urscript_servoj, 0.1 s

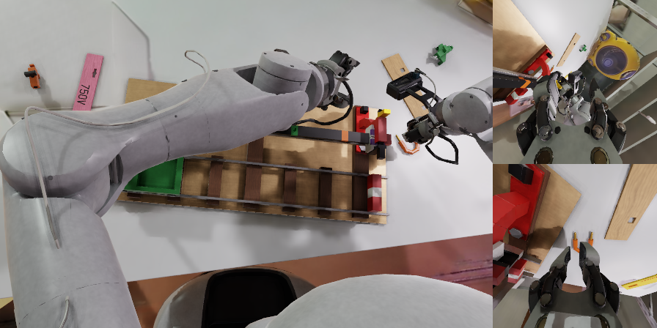R joints -47 -42 42 -87 -35 1 80, 420 -300 48, 7 4 -100, 47 -88 0, 16. L joints 13 -69 3 -84 -106 16 15, 491 -105 184, 39 -70 -60, 71 -18 68, 55. Camera 155 195 868, 23 -14 -96, -3 -99 14
servoj([-0.8171, -0.7373, 0.7313, -1.5254, -0.6165, 0.0143, 1.3911]) # right
rq_move(222) # right
servoj([0.2337, -1.1972, 0.0496, -1.4635, -1.8471, 0.2725, 0.2664]) # left
rq_move(139) # left

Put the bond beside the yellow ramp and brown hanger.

servoj([-0.8259, -0.7520, 0.7173, -1.4898, -0.6296, 0.0031, 1.3561]) # right
rq_move(221) # right
rq_move(138) # left
